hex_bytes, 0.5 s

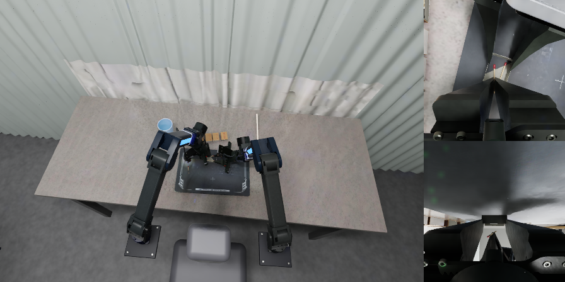R 19 1144 515, -84 54 11, -13 0 -99, 31. L -17 1121 523, 39 92 -1, 19 -8 -98, 1. Camera 1161, 0 88 48, 100 0 0

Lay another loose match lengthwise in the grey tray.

800800800800800800BF28668028A1775895B49FFF
